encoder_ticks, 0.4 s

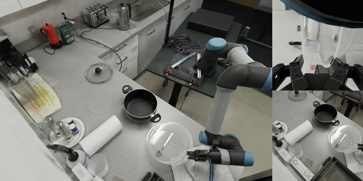R joints -148 -20 72 -169 -165 152, 699 315 132, 61 -76 -23, -15 17 -97, 59. Camera 1086 293 1048, -43 -44 -79, -72 69 0
365,1824,2865,123,171,3776,59

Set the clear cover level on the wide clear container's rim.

364,1866,2841,105,172,3775,21
